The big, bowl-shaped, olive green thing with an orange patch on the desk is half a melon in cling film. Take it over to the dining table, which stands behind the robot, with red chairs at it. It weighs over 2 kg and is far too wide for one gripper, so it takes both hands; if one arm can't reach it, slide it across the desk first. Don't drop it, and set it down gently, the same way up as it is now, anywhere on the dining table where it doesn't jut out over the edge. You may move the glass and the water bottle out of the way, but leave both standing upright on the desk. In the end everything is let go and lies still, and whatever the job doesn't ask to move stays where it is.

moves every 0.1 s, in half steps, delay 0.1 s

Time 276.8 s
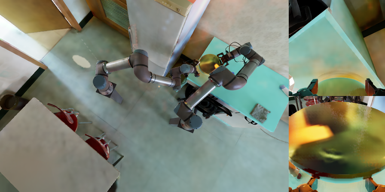C579 R686841402434571476466500594087 L638836384566571524466500594088

R496500501 L501504504
R496500501
R496500501
R494500502
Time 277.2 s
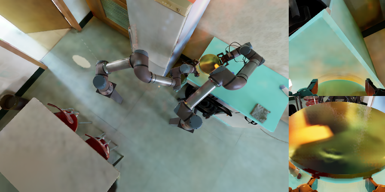C579 R686841402434571476466500594087 L638838385566571524466500594088

R494500502
R494500502 L499496498
R494500502
R496500501
R496500501 L499496498
R496500501
R496500501
R494500502
R494500502
R494500502
R496500501 L511506505
R496500501 L520512508
R496500501 L531518513
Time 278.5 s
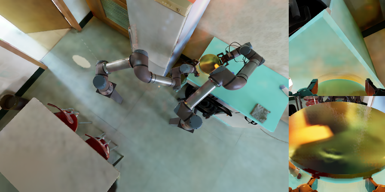C579 R686841402434571476466500594087 L638837385566571524466500594088

R494500502 L536526517
R494500502 L536526517
R494500502 L532522514
R496500501 L528518512
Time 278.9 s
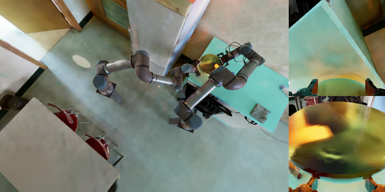C579 R686841402434571476466500594087 L642839386566571524466500594088

R496500501 L524514510
R496500501 L521512510
R496492501 L515502507
R494484502 L509492506
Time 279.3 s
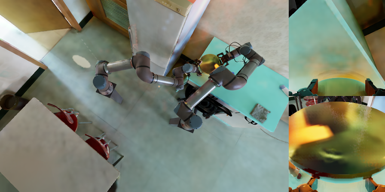C579 R686841402434571476466500594087 L645840387566571524466500594088

R494476502 L505484504
R496468501 L503476505
R486466497 L496470498
R478462493501498502500 L487464492501496497500
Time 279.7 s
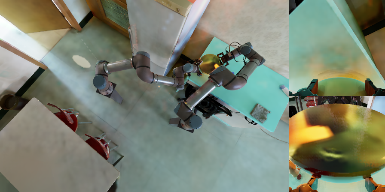C579 R685840402434571476466500594087 L645840387566572524466500594088

R470462489500496500500 L480458485
R463466485501494502500 L474462479501494497500
R460466484500494500500 L471462479501494497500
R459468482500492500500 L470462477501494497500
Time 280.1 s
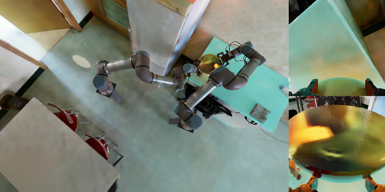C579 R683836401434571475465500594087 L643837385565572525465500594088

R459468482500492500500 L470462477501492497500
R459468482500494500500 L471464476501492497500
R466474487 L479470483501494497500
R469476487500496500500 L479472483
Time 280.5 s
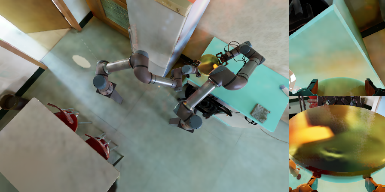C579 R679833398434571473462500593087 L639834382565572526462500593088

R469478487 L480474485501496497500
R469478487500494500500 L480474485
R469480487 L480476485501496497500
R470480489 L481476486
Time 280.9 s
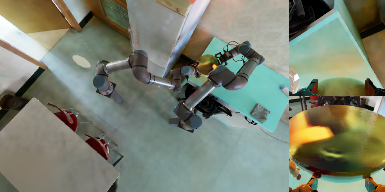C579 R675831397435571472461500592087 L636832380564572527461500592088

R473482489 L482478488501494497500
R473484489500496500500 L485478489
R476484490 L486480490
R477486492 L487480492
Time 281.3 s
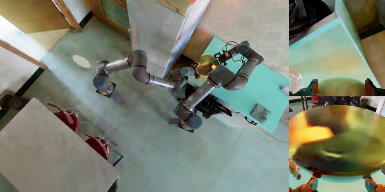C579 R672830395435571471459500591087 L633830378564572529459500591088

R480486492 L490482492
R481486494 L490482492
R481488494500496500500 L491482494
R484488494 L492484496501496497500
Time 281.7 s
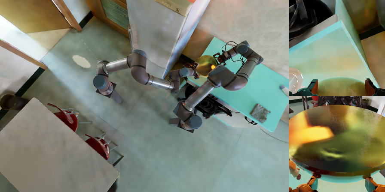C579 R671829394436571471459500591087 L632830377563572529459500591088

R485488496 L494484495
R485488496 L495484496
R488488496 L496486498
R488490496 L496486498
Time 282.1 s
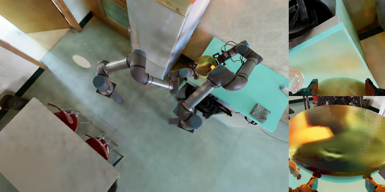C579 R669828394436571470458500591087 L631829376563571530458500591088

R488490496 L496486498
R488490496 L497486499
R488490496 L497486499
R488490496 L497486499
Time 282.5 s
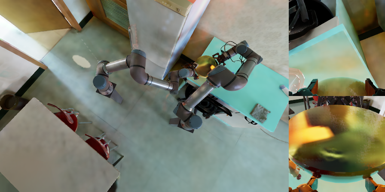C579 R669828393436571470457500590087 L630829375563571530457499591088

R488490496 L497486499
R488490496500498500500 L497486499
R489490498 L496486498
R489490498 L496486498501498497500
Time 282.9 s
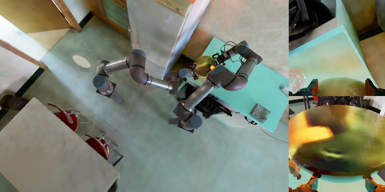C579 R668828393436571470457500590087 L629828374563572530457499591088

R489490498 L499486498
R492492498 L500486500
R492492498 L501488502
R493492500 L502488503
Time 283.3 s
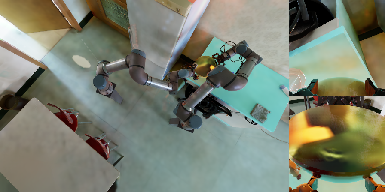C579 R667827393436571469457500590087 L629828374563571530457499590088

R494492499 L502490503
R494492499 L502490503
R494492499 L502490503
R496494501 L502490503
R496494501 L502488503
R496494501 L502488503
R496494501 L504488502
R496494501 L504490502
R496494501 L504490502
R485490496500498500500 L495488496499498498500
R473488489500496500500 L485484489499496498500
R464486483 L476482483
R457484481501494502500 L470480477501494497500
R454484479501494502500 L467480477501494497500
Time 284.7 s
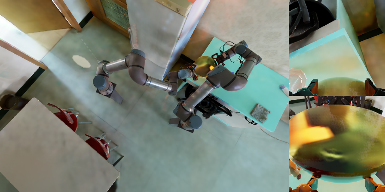C579 R665827392437571469456500590087 L627827372563572531456500590088

R454484479500494500500 L466480475501494497500
R452484477500494500500 L466480475501494497500
R452484477500494500500 L465480473501494497500
R461486483 L473482482501494497500
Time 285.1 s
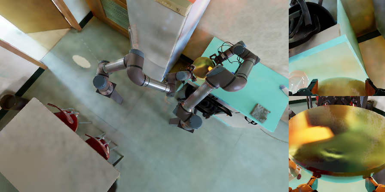C579 R660826389437571467454500589087 L622826369562572532454500589088

R461488483 L472484481501494497500
R460488481500494500500 L472484481501494497500
R457490481 L470486477501494497500
R455490478 L467486477501494497500
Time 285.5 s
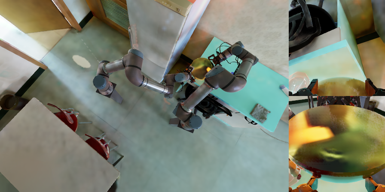C579 R656825387438571466452500588087 L618825366561571534452499588088

R454490476500494500500 L466486475
R452490477 L463486475501494497500
R451490475500494500500 L463486475501494497500
R451490475 L463486475501494497500
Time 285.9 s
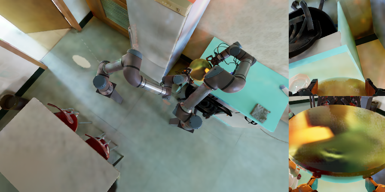C579 R651824384439571465450500587087 L614825363561571535450499587088

R462492480 L472488481
R462494480500496500500 L472488481
R462494480 L472490481499496498500
R458494478500494500500 L468490478
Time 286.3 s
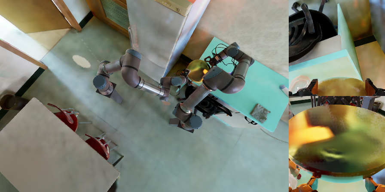C579 R646824382439571464449500586087 L610825360560571536449499586088

R455494478 L467490477499494498500
R452494477 L466492475
R451494475500494500500 L463492475501494497500
R451496475 L463492475
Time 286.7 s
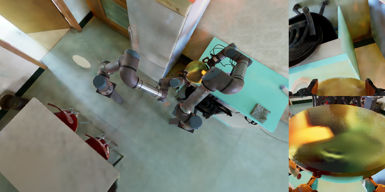C579 R642824379440571463447500585087 L606824356559572537447500585088

R451496475 L463492475
R462496480 L472492481
R462496480500496500500 L472492481501496497500
R459496480 L472492481
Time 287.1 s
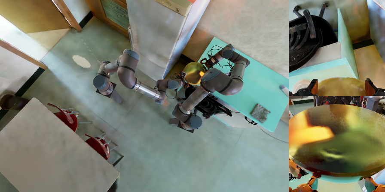C579 R637824376441571462446500584087 L601824353559571538446499584088

R456496479 L468492478501494497500
R454496476500496500500 L465492478
R451496475 L464494476
R451496475 L464494476500496500500
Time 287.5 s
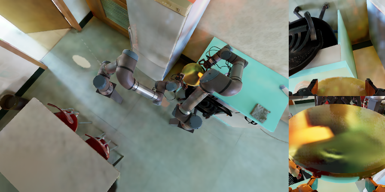C579 R633824374441571461445500583087 L597824350559571539445500584088

R451496475501496502500 L463494475
R451496475 L461494476500496500500
R462496480 L470494482
R461496479 L470494482
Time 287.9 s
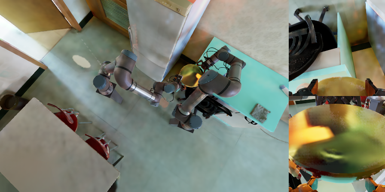C579 R628824371442571460444500583087 L592825347558571540444499583088

R461496479500496500500 L470494482501496497500
R458496478 L468494478
R454496476 L465494478
R453498474 L464494476501496497500
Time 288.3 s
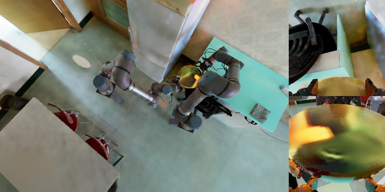C579 R623824369442571460443500582087 L588825344557571540443499582088

R453498474498496501500 L464496476
R450498474 L462496477
R450498474 L461496476501496497500
R461496479 L470494482
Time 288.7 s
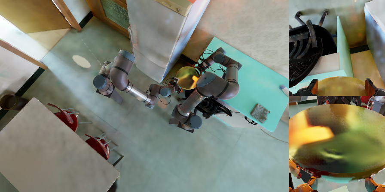C579 R618824366443571459442500581087 L584825341557571541442500582088

R461496479 L470494482
R461496479 L470494482500496500500
R458498478500498500500 L469496480
R456498475 L465496478
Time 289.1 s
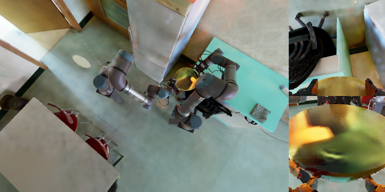C579 R614824363443570458441500581087 L579825338557571541441500581088

R453498474 L464496476
R452498473 L462496477501496497500
R452498473500498500500 L461496476
R452498473 L461496476
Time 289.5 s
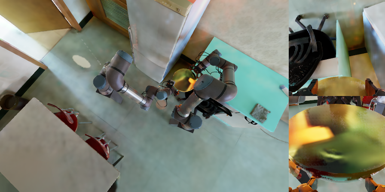C579 R609825361443571458440500580087 L575825335556571542441499580088

R461496479 L471494483
R462496477 L473494482
R462498477500498500500 L472494481
R458498475 L468496478500496500500
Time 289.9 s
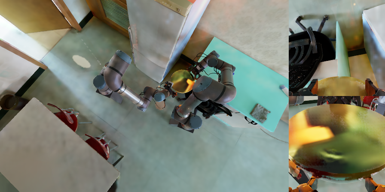C579 R605825358444571457440500580087 L571825332556571542440500580088

R455498473 L465496478
R453498471500498500500 L464496476
R453498471 L461496476
R453498471 L463496475
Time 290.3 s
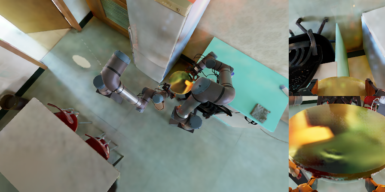C579 R600825355444571457439500579087 L566825329555571543439499579088

R453498471499498503500 L461496476
R462498477 L473496482
R462498477 L472496481
R461498476 L472496481501498497500
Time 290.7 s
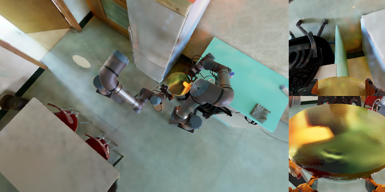C579 R595825352444571457439500579087 L562825326555572543439499579088

R457498474500498500500 L468496478
R456498472 L466496475
R455498470 L464496476
R455498470 L463496475
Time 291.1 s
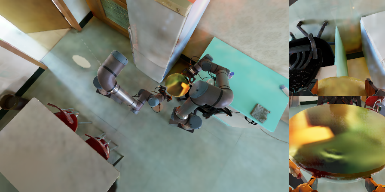C579 R591825349444571456438500579087 L558826323555571543439500579088

R454498469 L463496475501498497500
R452498470 L463498475
R461498476 L472496481
R463498475 L472496481
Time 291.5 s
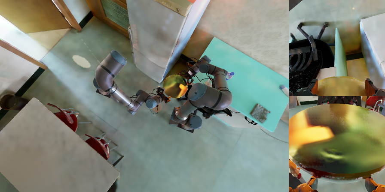C579 R586825346445571456438500578087 L553826319555571544438500579088

R463498475500498500500 L472496481500498500500
R459498472 L470496477
R458498471 L466496475
R457498469 L465498473
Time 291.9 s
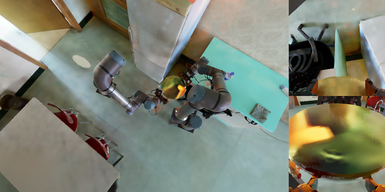C579 R582825343445571456437500578087 L548826316555571544438500578088

R456498468 L465498473502498499500
R456498468 L465498473
R456500468 L465498473
R463500475 L472496481
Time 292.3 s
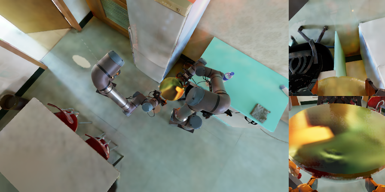C579 R578825340445571456437500578087 L544826313554571544437499578088

R465500473 L474496479
R463498472498498501500 L472496478
R459498470 L471496476501498497500
R458498468 L467498474
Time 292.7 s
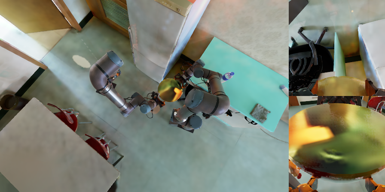C579 R574826337445571456437500578087 L541826310554571544437499578088

R457498466 L466498472
R457498466 L466498472
R456498465 L465498471
R456498465 L465498471
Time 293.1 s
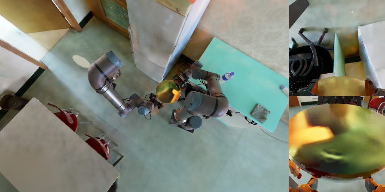C579 R569826334446571455436500577087 L536826306554571545437500578088

R465498473 L474496479
R465498473 L474496479
R463500472 L472496478
R461500469 L470496474
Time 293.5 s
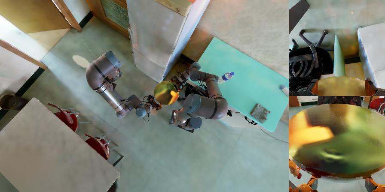C579 R565826330446571455436500577087 L532826303554571545437500577088

R459500465 L469498473500498500500
R459498465 L468498471
R458498464 L467498470
R458498464500498500500 L467498470
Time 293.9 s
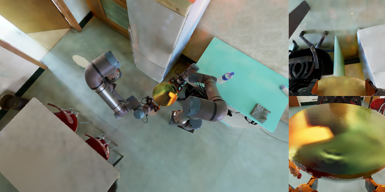C579 R561826327446571455436500577087 L528826300554571545437499577088

R457498462 L466498468
R467498470 L474498477
R467498470 L474498477
R466498468 L474498477
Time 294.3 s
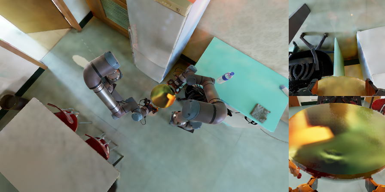C579 R556826323446571455436500577087 L524826295554571545436499577088

R464500466 L472498473
R460500464 L469498470
R459500462 L468498468
R458498461 L468498468501498497500
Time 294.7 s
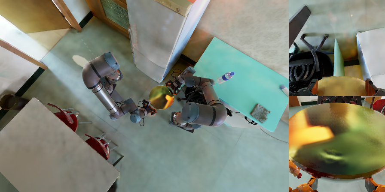C579 R553826320446571455436500577087 L520826292554571545436499577088

R458498461 L467498467
R460498460 L467498467
R468498468 L476498475
R468498468 L477498474
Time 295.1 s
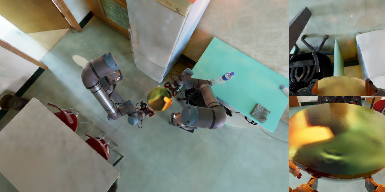C579 R549826316447571455436500577087 L516827288554571546436500577088

R467498467 L476498473
R465500463 L474498469
R461500461 L470498467
R461500461 L470498467
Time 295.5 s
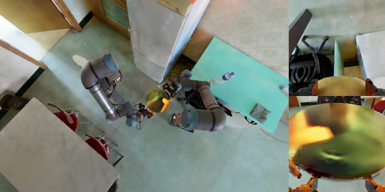C579 R545826312447571455436500577087 L512827285554571546436500577088

R460498460 L469498466
R460498460 L469498466
R460498460 L469498466
R468498468 L477498474
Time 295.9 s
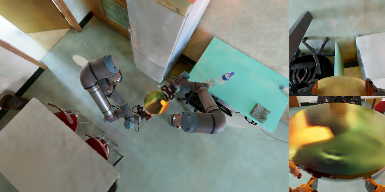C579 R541826308447571455436500577087 L508827280554571546436500577088

R470498467 L477498474
R469498466 L476496473
R467498462 L474498469
R463498460499498503500 L472498466
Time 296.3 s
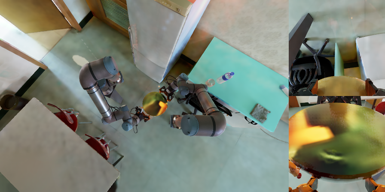C579 R538826305447571455436500577087 L505827277554571546436500577088

R461498459 L470498465
R461498459 L470498465
R461498459 L469500466
R461500459 L469500466
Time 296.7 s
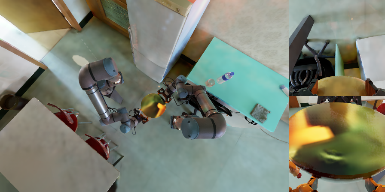C579 R534826301447571454435500576087 L501826273554571545436500577088

R470500467 L477500474
R470500467 L477500474
R469498466 L476500473
R467498462 L474500469
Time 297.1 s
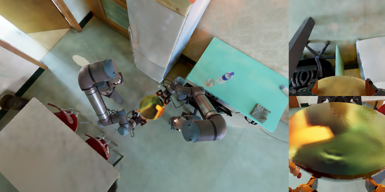C579 R530827297447571454435500576087 L498826269554571545436500577088

R465498461 L473500468
R464498459 L472500466
R463498457 L470500465
R463498457 L469500466
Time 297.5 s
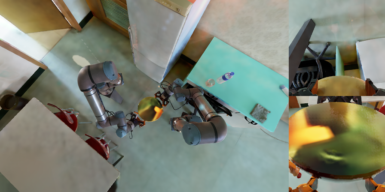C579 R527827293447571454435500576087 L494826265554571545436500577088

R463498457 L469500466
R470498465 L477500474
R470498465 L477502474
R470498465 L476502473
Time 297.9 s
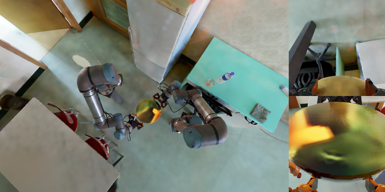C579 R523827289447571454435500576087 L491826261554571545436500577088

R468498461 L474502469
R467498460 L473502468
R464498459 L472500466
R463498457 L472500466
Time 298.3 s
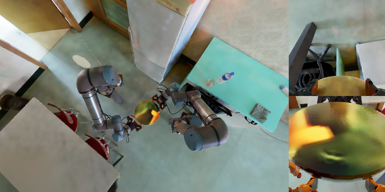C579 R520827285447571454435500576087 L487827257554571545436500577088

R463498457 L469500466
R465498456 L469500466
R470498465 L477500474
R470496465 L477500474
